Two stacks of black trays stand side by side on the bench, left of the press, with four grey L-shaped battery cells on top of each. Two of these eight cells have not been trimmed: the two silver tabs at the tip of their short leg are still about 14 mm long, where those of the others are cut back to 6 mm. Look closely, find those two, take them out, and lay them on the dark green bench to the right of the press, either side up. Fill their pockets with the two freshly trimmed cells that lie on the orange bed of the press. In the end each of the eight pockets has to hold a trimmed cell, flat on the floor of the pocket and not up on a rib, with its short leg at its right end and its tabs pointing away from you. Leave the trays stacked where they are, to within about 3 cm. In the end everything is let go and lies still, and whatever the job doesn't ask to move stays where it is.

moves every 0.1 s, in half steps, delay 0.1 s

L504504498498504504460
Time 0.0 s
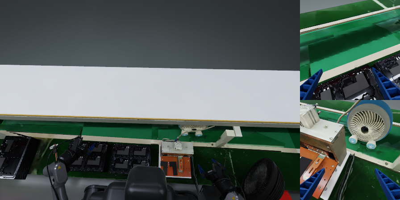C560 R592782288474560575595500533101e570750184 L384781325532559575592501460101e383755216

L508508498496510508460
L516514496492520514460
L520520494488524518476
L526526494484532524489e452450524
L530530492482540530500e444438534
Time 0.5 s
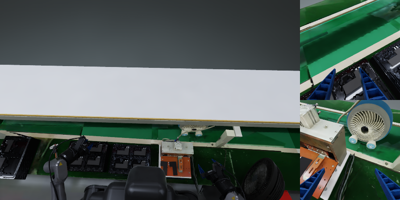C560 R592782288474560575595500533101e570750184 L389786324536571560579511440046e377749222

L530532488478542532500
L530532490478542532500
L530528492480542532500
L530528492480542530500e462428564
L530528492482542530500e466420572
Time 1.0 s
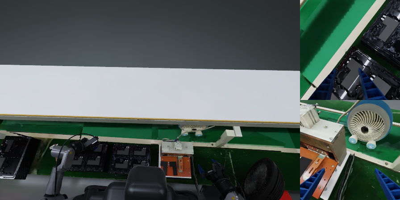C560 R592782288474560575595500533101e570750184 L396793321532588535550515415046e369737235

L526532488480542532500
L530530490480544532500
L530528494482544532500e510472590
L550536492482542532500e522490594
L566544486482540532500
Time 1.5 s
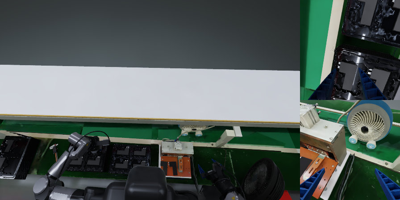C560 R592782288474560575595500533101e570750184 L404802318511599508511507401046e369728255

L596548482486532520500
L610548480492522512500
L602544480496514506500e546520562
L592538482498508504500e544520550
L566528488
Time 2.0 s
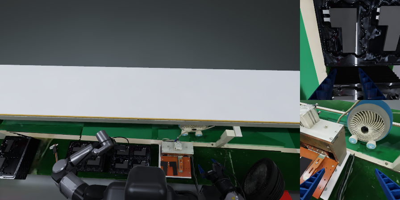C560 R592782288474560575595500533101e570750184 L428814313500600500494500400046e379735273

L546518490
L520508496e508494512
L506504498e498488508
hold
hold
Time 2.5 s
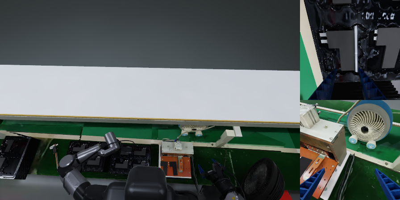C560 R592782288474560575595500533101e570750184 L434816312500600500493500400046e384737277

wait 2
L504512500
L508524500
L506528498
L502526496e498482512
L500520496e496470516
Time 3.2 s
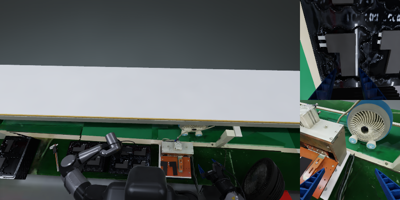C560 R592782288474560575595500533101e570750184 L436822312500600500493500400046e385738278

L494510500
L498506500
hold
L500502500500502500472e498480510
L500502500500502500472e498480510
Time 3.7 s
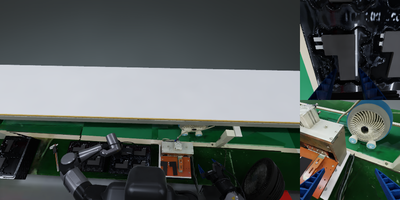C560 R592782288474560575595500533101e570750184 L435823312500600500492500400033e384734280

L498502502500500500484
L498502500500500500488
L498502500500500500487
L498502500500500500487
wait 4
L500478498
L500454498
L546450488
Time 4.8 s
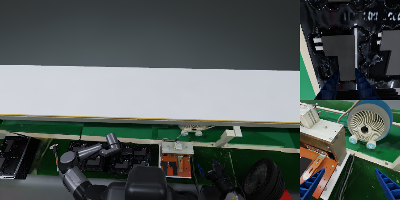C560 R592782288474560575595500533101e570750184 L435819311500600499492499400031e387732282

L588462476e544486546
L620478464e570498560
L624488462
L622498460
L614504462
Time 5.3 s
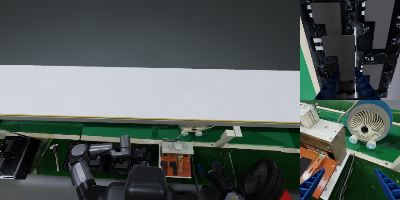C560 R592782288474560575595500533101e570750184 L463814303500600500493500400031e400733292

L582510470e578496534
L558512480e558482528
L524506494
L506502496
hold
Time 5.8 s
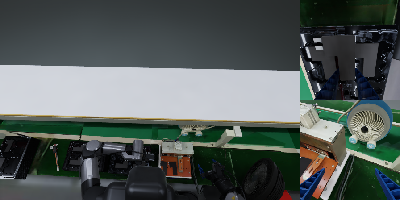C560 R592782288474560575595500533101e570750184 L476815299500600500492500400031e414734297

hold
hold
hold
hold
hold
hold
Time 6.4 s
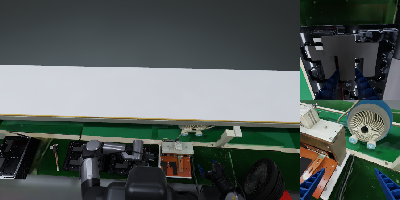C560 R592782288474560575595500533101e570750184 L476815298500600500492500400031e414734298

hold
L500510498
L500520498
L500524498
L500524498e510478512
L500518498e512466516
L494510506
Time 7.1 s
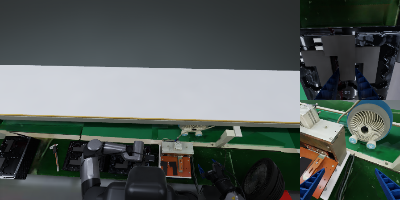C560 R592782288474560575595500533101e570750184 L476820298500600500492500400031e415733298

L498506504
L500504500
L500502500500502500514e508478510
L500502500500502500515e508476510
L496502502502502502510
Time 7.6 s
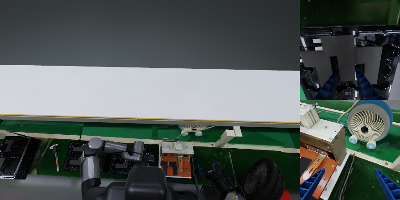C560 R592782288474560575595500533101e570750184 L476821298500600500491500400043e417729300

L498502502
hold
hold
hold
hold
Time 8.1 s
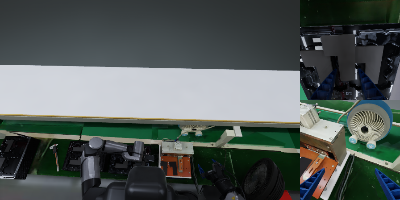C560 R592782288474560575595500533101e570750184 L475821298500600500491500400044e417729300

hold
hold
hold
R480508492500494500460 L500478500
R460516486500486500460 L500458500
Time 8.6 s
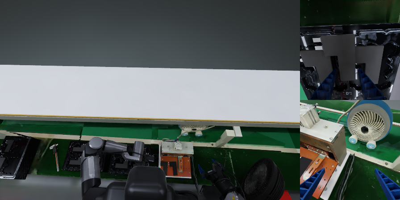C560 R591782287473560575594499534087e569750183 L475820298499600500491500400044e416726300

R426530476498476500460 L484436504
R404538468498470500475e480482472 L468426502e464426506
R384542466498464502488e482478470 L426452500500498498500e430432490
R378546466498462500500 L390484500
R370542480498460500500 L372500492
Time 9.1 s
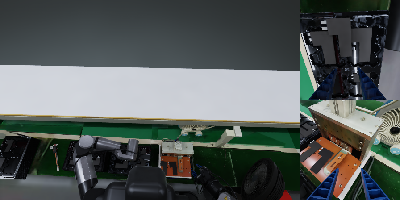C560 R566792280454561564580498559044e566749180 L461808298501600500491500400044e403714297

R368538490498460502500e508500504 L376500490
R366530502500460502500e524504516 L376500490
R366530504498460500500 L374500488500496502500
R364520510500460500500 L376500488
R362512512500460500500 L376500488
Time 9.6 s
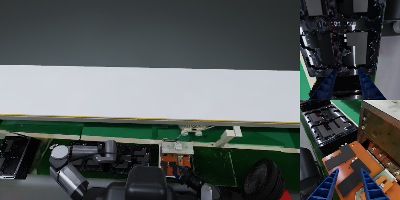C560 R533801280435563543555500583044e568753187 L430807296501600500491500400044e379704279

R362506510502458500500e534540574 L374498488
R362502508502458502500e534540590 L374498488e452464404
R362502506500458500500 L374500490500494502500e464466412
R362500508500458498500 L374500490500492502500
R368504524500462484500 L384508490
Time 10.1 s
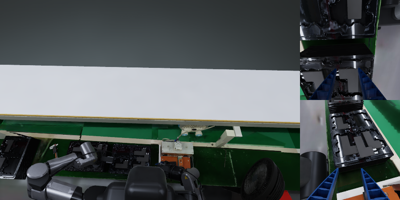C560 R498803282425564517522501597044e571763212 L398807294501600500492500400044e367695259

R374510536498466468500e469542698 L392516490
R404510548498476456500e459516710 L420520490
R440516554500484444500 L442520490
R460514554502492446500 L474512494
R478516556504492446500 L488504496
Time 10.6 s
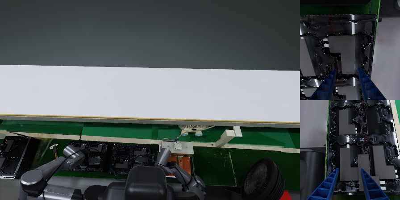C560 R477809292455589502509502600044e562766255 L381811292500600500494500400044e366692252

R492526542502494460500e456416630
R494532534504496476500
R498522512502500488500
R498506502e494492510
Re502492508
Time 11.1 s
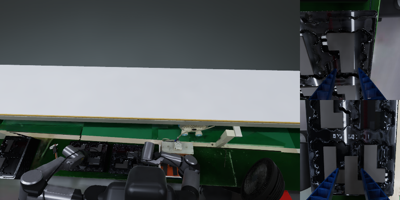C560 R476814298474597502507500600044e554754278 L380811292500600500494500400044e366692252

hold
hold
hold
R496512502 L500510500
R492522506 L500522502
R494526504e502484514 L500526498
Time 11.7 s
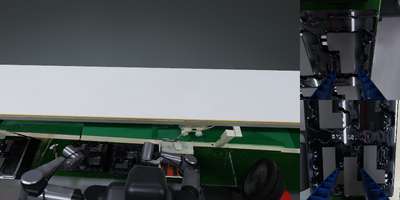C560 R475816299474597502507500600044e554753279 L380813293500600500494500400044e366693253

R498524500e508476518 L500522498
R506518504 L500518498
R504514502 L500514498
R500508502e506478516 L500508498
R500504502e506470522
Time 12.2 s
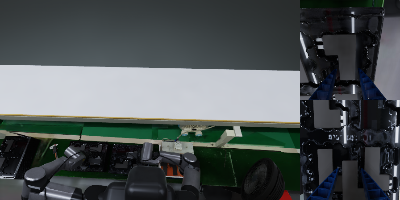C560 R474820298474597501507500600044e555750281 L380817293500600500494500400044e366695255

R504500506502498500472 L500504498500502500473
R504500502500498500472 L500504498500502500473
R502502500500498500484 L500500500500502500484
R500500500500500500486 L500500500500502500487
R500500500500500500486 L500500500500500500487
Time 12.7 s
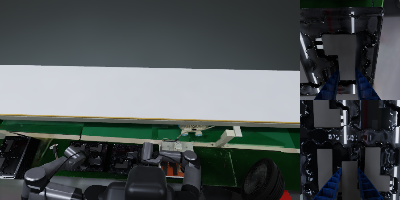C560 R475820299474596502506500600031e556747283 L380817292500600500494500400031e366695254

R500500500500500500486 L500500500500500500487
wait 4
R500478500 L500476500
R500456500 L502452500
R520434486 L546454508
R542424468e550440520 L588464512
R572444448502498500490e578438506 L620480514
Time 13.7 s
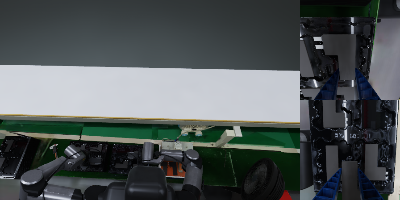C560 R481807293474596501507501600031e565740282 L392808292499600499495499400031e367695257

R596464438504494498490 L630490516
R614482442500494500490 L636496514
R620488458500494500490 L636496514
R628494474500496500490e618432424 L634494514e540570582
R630496482498494500490e608422410 L636494514e554576584
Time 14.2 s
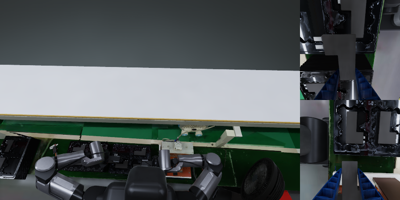C560 R510803282473596500500500600031e589725270 L426807295499600500495500400031e377706275

R636498490498496498490 L636496510
R632498492500498498490 L634496512
R634500492500496498490 L634494516
R634500492500496498490 L634496514
R638500496500498498490 L622510512
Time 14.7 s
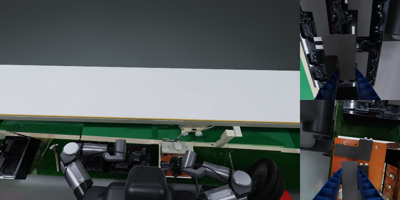C560 R540803280473596499493499600031e605705249 L457807297500600500494500400031e395719293

R638500492498498496490 L612526512e610514546
R638502492498498496490 L578532508e584500532
R634500492500496498490 L548532506
R638502494500498498490 L520518504
R638504494500498498490 L506504502
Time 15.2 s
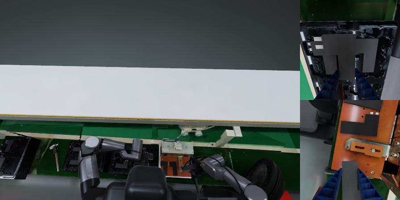C560 R574802278473596497485499599031e607691236 L475814299500600500493500400031e415723301

R630524492498496496490 Le508470508
R624544492498496496490 Le510464510
R598578494498496500490 L496498506
R580602494498496500490
R544608492
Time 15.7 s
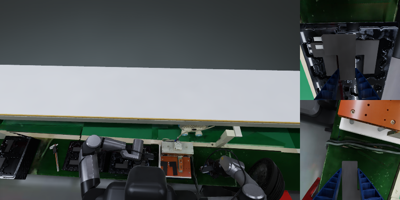C560 R602817278474597495479499598031e607698237 L475814299500600500493500400031e417720302

R524606494e500602508 Le510472506
R508582496e498584500 Le510472506
R500558492
R500528496
R500508502
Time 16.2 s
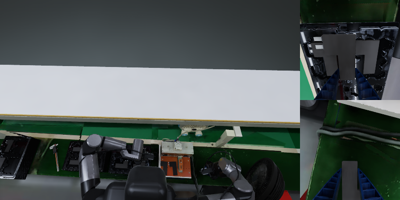C560 R605835277474596495480500598031e607715240 L475814299500600500493500400031e417718303

hold
hold
hold
hold
hold
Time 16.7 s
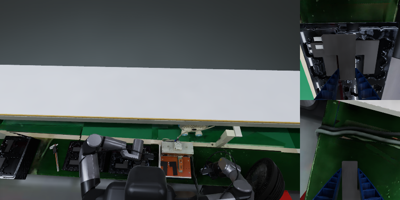C560 R605835277474597495480500598031e607717241 L475814299500600500493500400031e418718303

R498514500 L502512496
R496530498 L504526494500498500490
R496530498 L504528494
R500526496 L502526496
R502518498 L500520500
R500514498 L498514498
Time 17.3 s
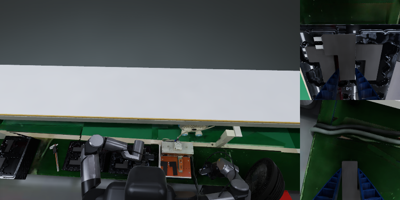C560 R605841277474596495480500598031e606721241 L475819299500600500495500400031e419720303

R502508500 L500508498
L502504498
R502500500500502500514 L502502500500500500515
R500500500500500500513 L500502500500500500515
R500500498500500500510 L500502498500500500510
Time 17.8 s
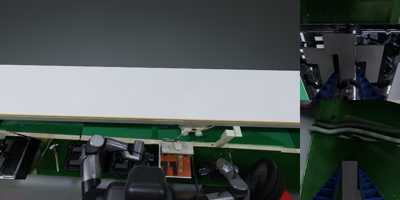C560 R605842277474596495480500598042e606722242 L475820299500600500495500400043e419721302

hold
hold
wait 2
R500478500 L500480500
R500456500 L500460500
R500424502 L484438506
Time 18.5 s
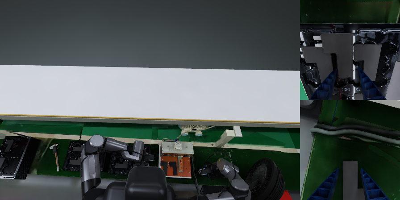C560 R605838276474596495480500598043e607716240 L475817298500600500494500400044e416719302

R494398502 L466428506
R480384504502502500500 L426454508
R464380504 L394482510
R436394506500504502500 L376496506
R412410508500506504500 L380496502
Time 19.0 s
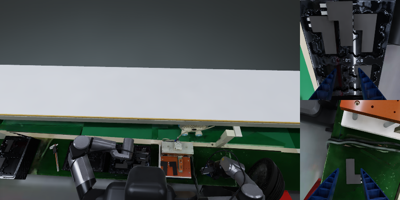C560 R594808277473596495485501599043e607695236 L451807300500600500494500400044e396708294

R390444508500506504500 L380496502
R380470510502506504500 L378496504
R368488510502504506500 L378498504e416478416
R370496510502504504500 L378498502e426480412
R364498510502502506500 L390496502
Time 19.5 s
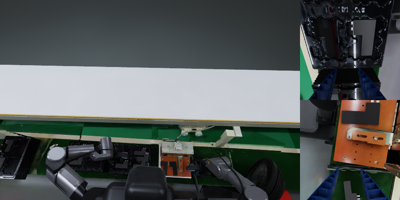C560 R567803278471596497492501600043e606693236 L423807301500600500493500400044e378702278

R364496510502502506500 L396494504
R366496510502504506500 L422496502
R364498510502504508500e498616538 L440498500
R364498508502504506500e484636546 L464500502
R364498506500506508500 L476500502
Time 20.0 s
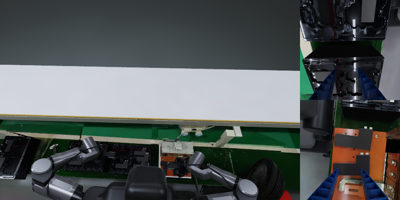C560 R534804280468595500499500600043e604714247 L405806302500600500494500400044e370697266

R362496508500504508500 L490500500
R364496510502504506500 L496500500
R364500514502502504500
R366502518500502502500
R374510536500502498500
